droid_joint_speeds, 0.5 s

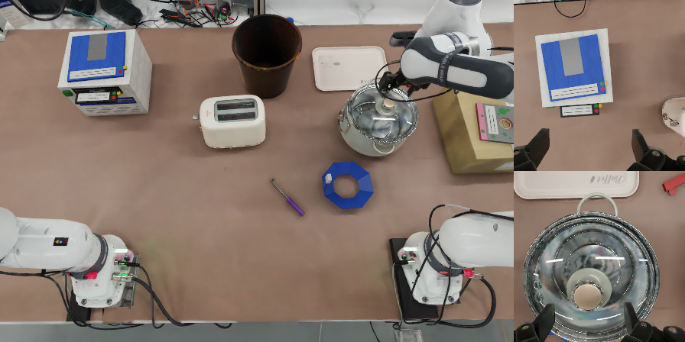R joints 0 -9 12 -135 1 127 11, 467 -425 236, -2 -2 -100, 3 -100 2, 75. L joints -3 -2 -3 -87 3 93 -3, 572 491 513, 12 4 -99, -3 -100 -4, 85. Camera -94 17 1061, 35 0 -94, -1 -100 -1

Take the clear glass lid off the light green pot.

[0.00, 0.00, 0.00, 0.00, 0.00, 0.00, -0.01, 0.12, 0.00, 0.00, 0.00, 0.00, 0.00, 0.00, 0.00, 0.00]
